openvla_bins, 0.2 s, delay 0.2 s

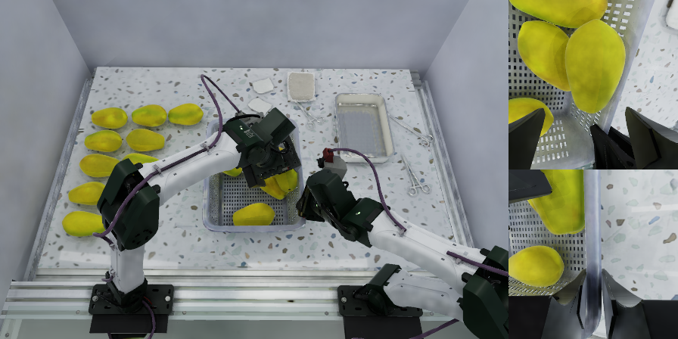R 125 88 941, -26 -23 94, 94 15 30, 14. L 62 10 937, 28 10 96, 89 -40 -21, 85. Camera 962, 0 -49 -87

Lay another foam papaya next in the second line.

128 128 128 128 128 128 0 130 129 132 128 129 127 254
